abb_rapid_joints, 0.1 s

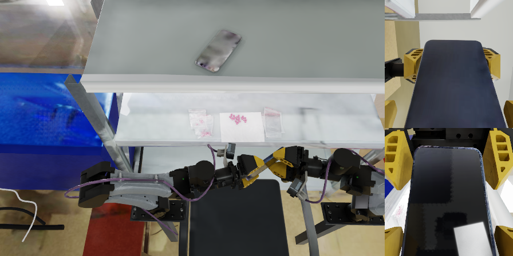R joints 71 53 26 25 -9 -90, 91 -28 188, 19 98 -2, 1 2 100, 78. L joints -82 52 23 30 -6 -91, 66 27 185, 25 -97 2, 0 2 100, 92. Camera -257 191 993, 50 4 -86, 2 -100 -3
T_ROB_R: MoveAbsJ [70.7,52.9,26.3,25.3,-8.6,-90.2], vmax, fine, tool0;
T_ROB_R: g_MoveTo 77.8;
T_ROB_L: MoveAbsJ [-81.5,52.1,23.2,29.6,-6.4,-90.5], vmax, fine, tool0;
T_ROB_L: g_MoveTo 92.3;

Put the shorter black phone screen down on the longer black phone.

T_ROB_R: g_MoveTo 37.1;
T_ROB_L: MoveAbsJ [-81.5,52.0,23.3,29.9,-7.0,-90.0], vmax, fine, tool0;
T_ROB_L: g_MoveTo 93.0;
